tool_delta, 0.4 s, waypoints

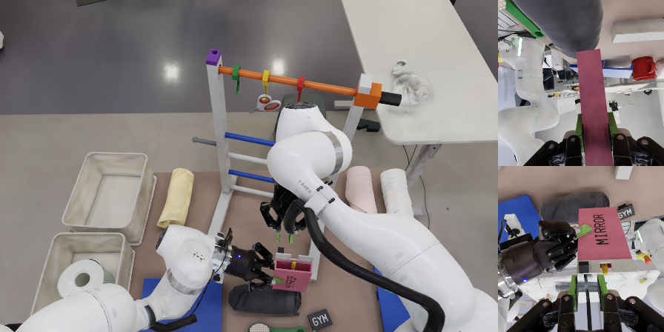R 86 901 378, -6 87 -49, 99 0 -11, 28. L 79 1046 325, 86 50 -12, 14 0 99, 29. Camera 1233, 0 84 55, 100 0 0

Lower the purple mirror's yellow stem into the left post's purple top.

R461528527498556500501 L499501500500500500471
